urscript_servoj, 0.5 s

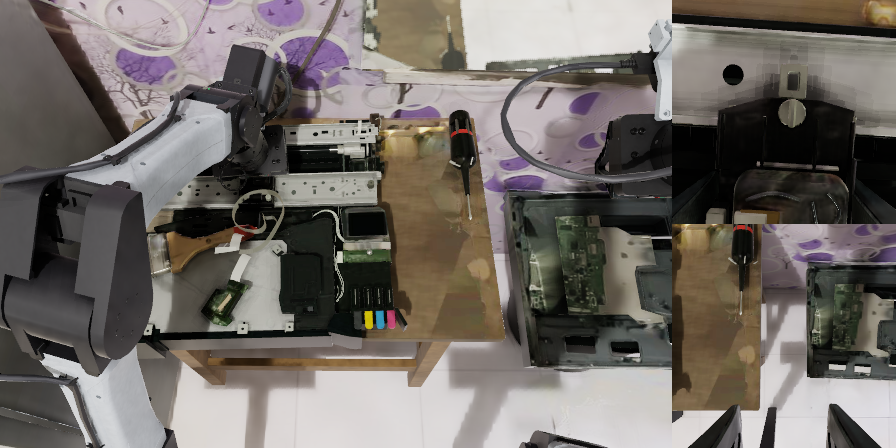R joints -12 77 98 -83 -6 -12, 278 -275 314, 47 0 -88, 2 -100 1, 43. L joints -15 113 83 -39 -8 -20, 445 137 79, 39 3 -92, 11 -99 1, 57. Camera -6 -5 732, 47 2 -88, 1 -100 -2
servoj([-0.2145, 1.3459, 1.7063, -1.4503, -0.0981, -0.2151]) # right
rq_move(145) # right
servoj([-0.2555, 1.9684, 1.4521, -0.6730, -0.1328, -0.3430]) # left
rq_move(107) # left

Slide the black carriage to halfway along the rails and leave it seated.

rq_move(142) # right
servoj([-0.2524, 1.9281, 1.4268, -0.6626, -0.1458, -0.3310]) # left
rq_move(109) # left
